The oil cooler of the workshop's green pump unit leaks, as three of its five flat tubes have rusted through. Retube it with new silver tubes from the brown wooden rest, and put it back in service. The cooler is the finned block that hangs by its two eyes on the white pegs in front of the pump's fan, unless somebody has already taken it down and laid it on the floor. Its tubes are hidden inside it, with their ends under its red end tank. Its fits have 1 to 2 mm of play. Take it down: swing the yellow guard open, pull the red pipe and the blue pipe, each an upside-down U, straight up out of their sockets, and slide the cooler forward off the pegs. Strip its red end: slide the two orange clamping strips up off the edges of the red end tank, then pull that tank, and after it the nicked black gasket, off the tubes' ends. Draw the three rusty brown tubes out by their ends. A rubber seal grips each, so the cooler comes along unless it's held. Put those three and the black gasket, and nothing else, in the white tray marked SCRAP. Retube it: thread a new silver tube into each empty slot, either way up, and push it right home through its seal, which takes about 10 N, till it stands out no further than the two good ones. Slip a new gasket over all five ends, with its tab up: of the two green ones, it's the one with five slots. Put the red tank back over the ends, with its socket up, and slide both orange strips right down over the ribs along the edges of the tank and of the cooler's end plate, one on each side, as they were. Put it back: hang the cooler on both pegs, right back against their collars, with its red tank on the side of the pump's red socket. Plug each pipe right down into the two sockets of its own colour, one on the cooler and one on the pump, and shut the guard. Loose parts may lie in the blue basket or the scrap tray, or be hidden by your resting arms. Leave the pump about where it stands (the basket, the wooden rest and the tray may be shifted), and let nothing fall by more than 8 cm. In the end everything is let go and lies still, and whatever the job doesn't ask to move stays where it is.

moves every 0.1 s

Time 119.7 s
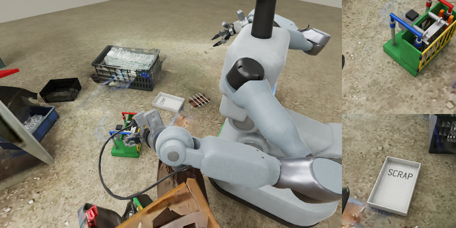C545 R568644556419558505506499600102e693614489 L466643366449557564578499563102e591614299

L499501502e499501500
L498502507501501500500e496503499
L495504516503502500500e491507499
L493506525505502500500e487510499
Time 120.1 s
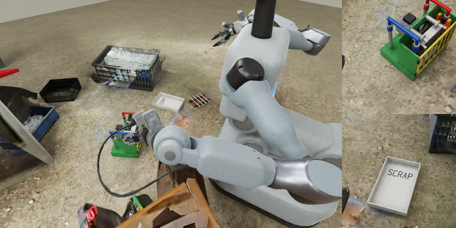C545 R568644556419558505506499600102e693614489 L464643368449556565578499562102e589616299

L491507533506502500500e483513499
L492508540506504500500e479515499
L492508547507505500500e474516499
L492507552508505500500e471516499
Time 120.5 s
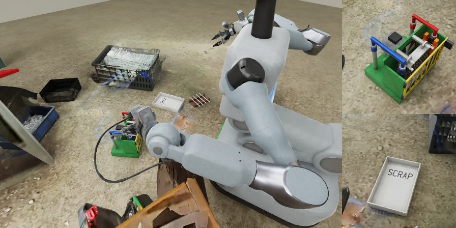C545 R568644556419558505506499600102e693614489 L460647386452549573581493558102e578622298

L495508557507505500500e468515500
L498508560506505499500e465514501
L502507562506506499500e462512501
L504508562505506499500e459509502
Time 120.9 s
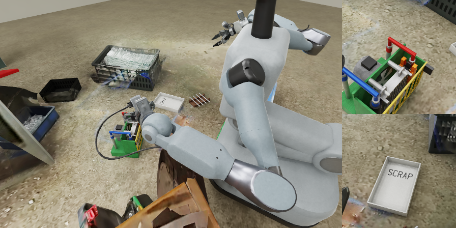C545 R568644556419558505506499600102e693614489 L458650406457544579584488553102e566627298

L507510560503506498500e458507503
L511511557501506498500e457503504
L513512552500505498500e458499504
L515515547498505498500e459495504
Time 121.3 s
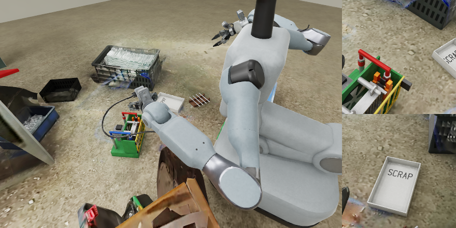C545 R568644556419558505506499600102e693614489 L461654429463543582587485547102e549628299

L516518539496504498500e461492505
L515520531495503499500e464488504
L515523523493502499500e467485504
L513525515492501499500e470483504
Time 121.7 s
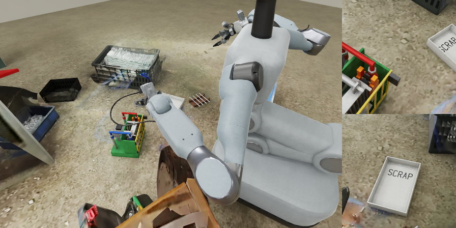C545 R568644556419558505506499600102e693614489 L465663441466550580588487546102e534623301

L512525508491500499500e474482503
L509526500491499499500e477481503
L507525494491498500500e481480502
L504524489491497500500e484481502
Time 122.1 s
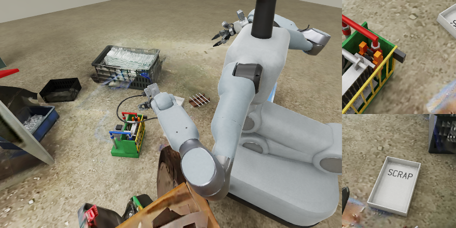C545 R568644556419558505506499600102e693614489 L468674441465560572587492549102e525615302

L503522487491498500500e487482501
L501519485492498501500e490484501
L500515485493497501500e493486501
L501512487494497500500e494489500
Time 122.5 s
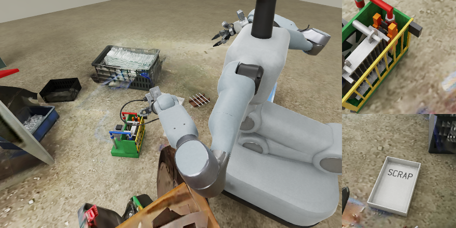C545 R568644556419558505506499600102e693614489 L468682435461568562584499554102e521609302

L500508490496498500500e496491500
L500505494e498495500
L500502498e499498500
hold
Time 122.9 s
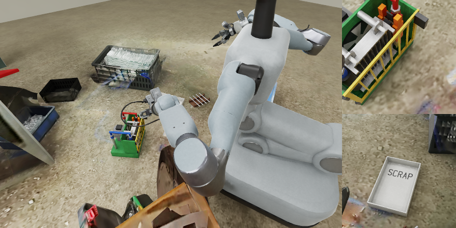C545 R568644556419558505506499600102e693614489 L468684432460570559584501555102e520606302

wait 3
Le500501500
L499501503501498499500e499504501
L497503506503496498500e498508503
L496504510505495498500e496512505
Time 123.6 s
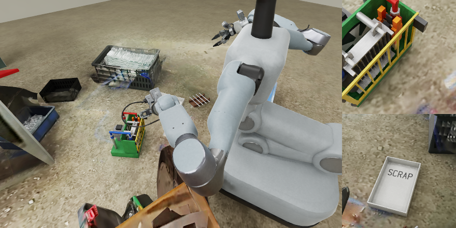C545 R568644556419558505506499600102e693614489 L467685434459569560582498558102e519608303

L495506512506493497500e495515506
L496508515506492495500e492517509
L496511518506491495500e489518512
L496512520506491495500e486518515
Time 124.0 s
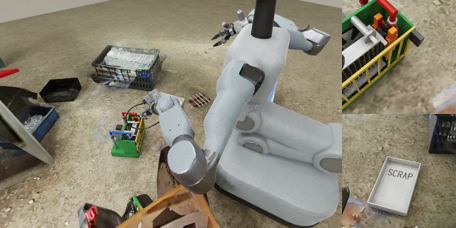C545 R568644556419558505506499600102e693614489 L465687439456566561574489566102e516614306

L500515522506492494500e483517518
L500516522505492494500e480515521
L502519522502492494500e476513524
L502520520500492495500e473510527
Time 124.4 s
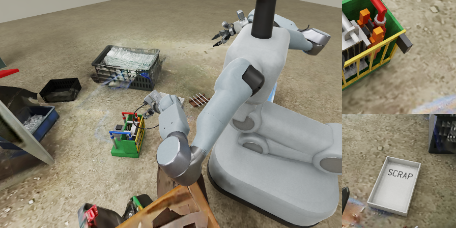C545 R568644556419558505506499600102e693614489 L465694448454566559564478574102e508620314

L503521518499493496500e472505529
L501523512497494497500e471499530
L500523506494494498500e471494531
L496522500492494499500e471490531
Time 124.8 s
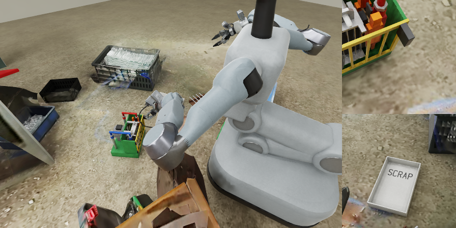C545 R568644556419558505506499600102e693614489 L466703453452571552554478581102e497621326

L493519496492494500500e473486530
L488516489491494502500e476483528
L486514484490495503500e479481526
L484510482490495504500e482481523
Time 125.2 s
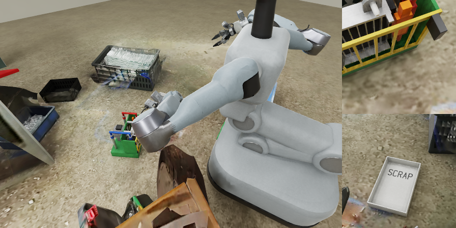C545 R568644556419558505506499600102e693614489 L462710449447576538547489588102e487615338

L482507481491495504500e486482519
L484504483493496504500e489484515
L487502486495497503500e492487511
L493501492497499502500e495492507
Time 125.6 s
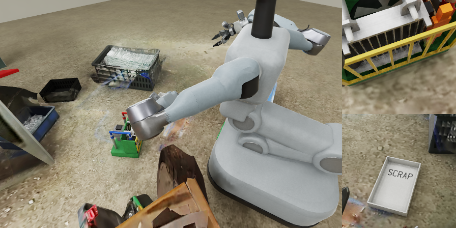C545 R568644556419558505506499600102e693614489 L456712441441576526541500591102e482608344

L496500497e498497503
hold
hold
hold
hold
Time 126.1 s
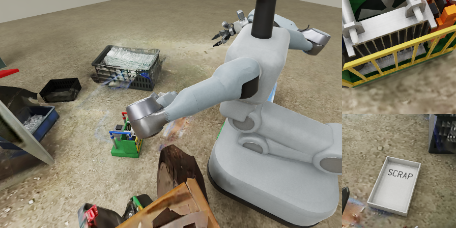C545 R568644556419558505506499600102e693614489 L455712441441576526541501591102e481607345

L496504502498500495460
L493509503495500490460
L488504505497499493460
L487504505497499493460
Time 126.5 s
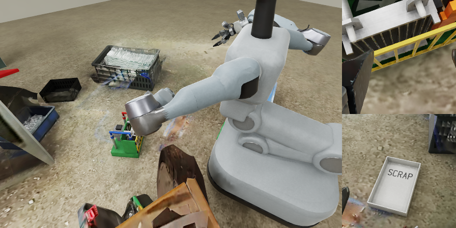C545 R568644556419558505506499600102e693614489 L454716441450584521541502591055e480606346

L490509503495500490460
L487504504497500493460
L487505504497500493468
L490508503495500490481
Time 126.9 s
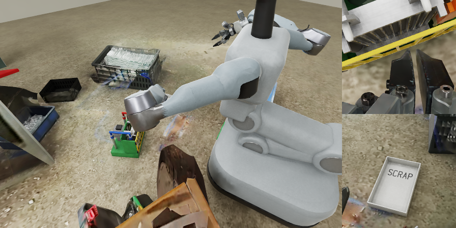C545 R568644556419558505506499600102e693614489 L451719442462591516542502591003e479605350

L488505504496499492500
L487505504497499493500
L489508503496500490500
L488506503496499492500
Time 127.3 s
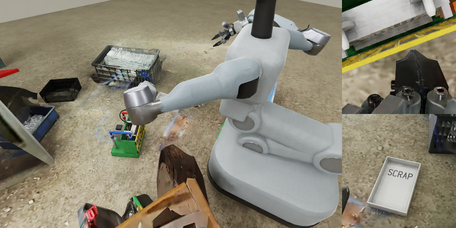C545 R568644556419558505506499600102e693614489 L448723443475596510542502591000e477604356

L487507503497499495500
L492511502497500494500
L494511501498499494500
L495512501499499497500
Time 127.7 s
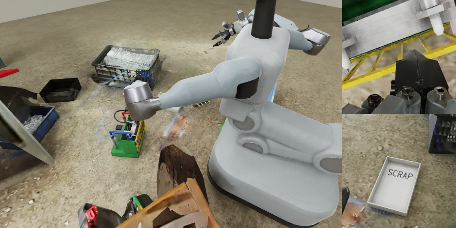C545 R568644556419558505506499600102e693614489 L445726444482598506542502591000e476606362

L498514501
L501516500
L501511499
L502511499e499499508
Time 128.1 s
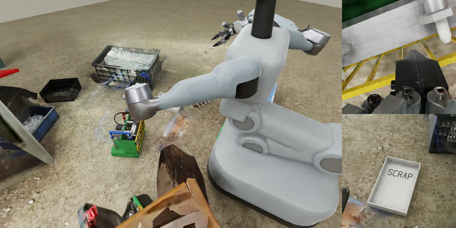C545 R568644556419558505506499600102e693614489 L444731444482598506542502591000e476608364

L502513501e498499509
L502512499
L506506499
L513503498
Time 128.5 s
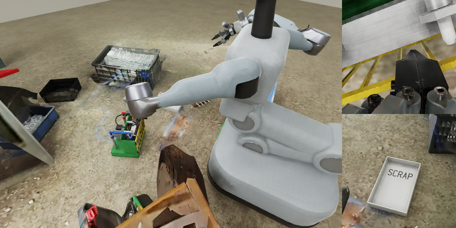C545 R568644556419558505506499600102e693614489 L445734444482598506542502591000e476608366

L517501499
L519502497
L520502496
L520502495
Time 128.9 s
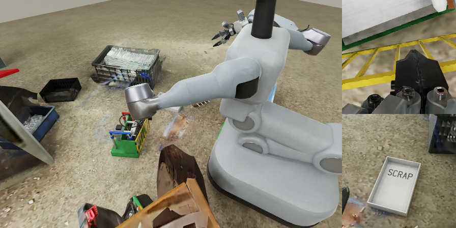C545 R568644556419558505506499600102e693614489 L450734443481598506541502591000e476608363

L520502494
L519502494
L519503493
L518503492
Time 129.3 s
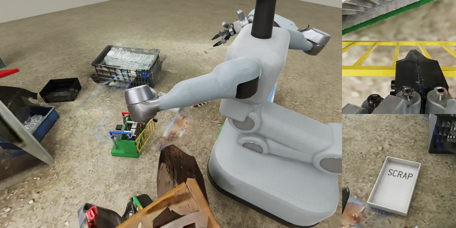C545 R568644556419558505506499600102e693614489 L456734441481598506542502591000e476607361

L519502491
L519502491
L518502491
L517502490
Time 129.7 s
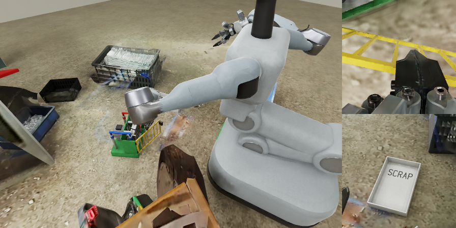C545 R568644556419558505506499600102e693614489 L461734438481598506542502591000e477607358

L517502489
L516502488
L516503487
L516503488
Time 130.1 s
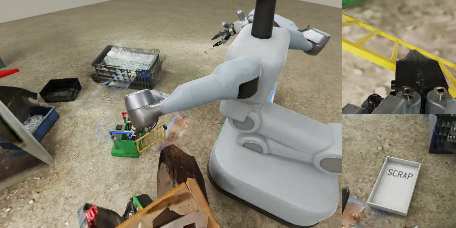C545 R568644556419558505506499600102e693614489 L465734434481598506542502591000e478607354

L515502487
L513502486
L512502485
L512502485
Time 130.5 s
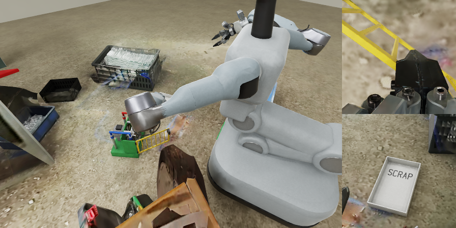C545 R568644556419558505506499600102e693614489 L469734429481598506542502591000e479606350

L512502485
L511502485
L510502485
L509501485
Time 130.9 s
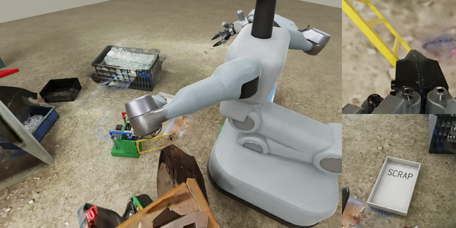C545 R568644556419558505506499600102e693614489 L471734424481598506542502591000e481606345

L509501485
L508501487
L506501491
L505501491
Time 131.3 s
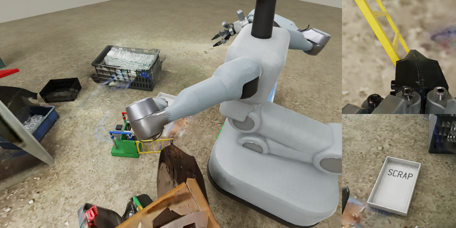C545 R568644556419558505506499600102e693614489 L473735419482598506542502591000e483605341

L504501491
L504501490
L503500492
L503500492
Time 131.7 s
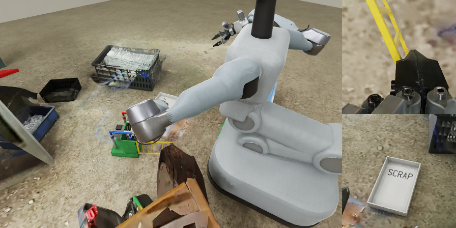C545 R568644556419558505506499600102e693614489 L473735416482598506542502591000e484604338

L503500493
L503500493
L503500494
L503500495
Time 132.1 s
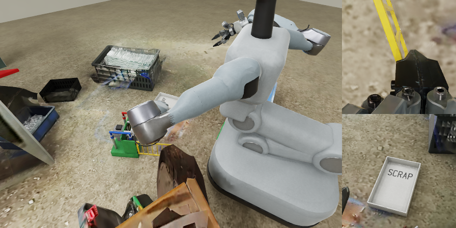C545 R568644556419558505506499600102e693614489 L473735414482598506542502591000e485604337

L503501496
L503501495
L502501494
L502500494
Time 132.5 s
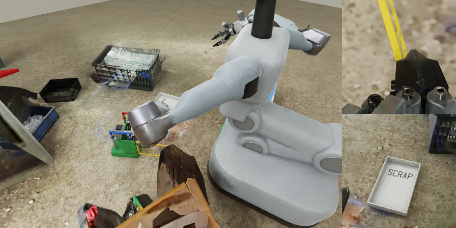C545 R568644556419558505506499600102e693614489 L473735412482598506542502591000e485603335

L502500495
L502500495
L502500494
L502500494
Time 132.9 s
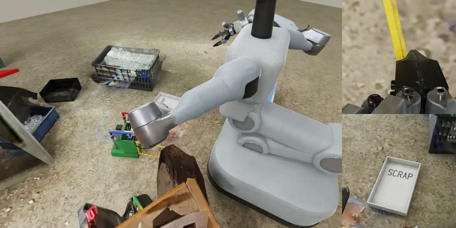C545 R568644556419558505506499600102e693614489 L473735410482598506542502591000e486603334

L502500495
L502501497
L502501499
L502500499
L502500499
L502500499
L502500499
L502500500
L502501500
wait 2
L502495501
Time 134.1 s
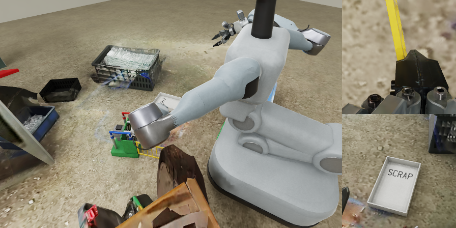C545 R568644556419558505506499600102e693614489 L473734409482598506542502591000e487602333

L502489503
L501484505
L500483506500500499500
L501484506
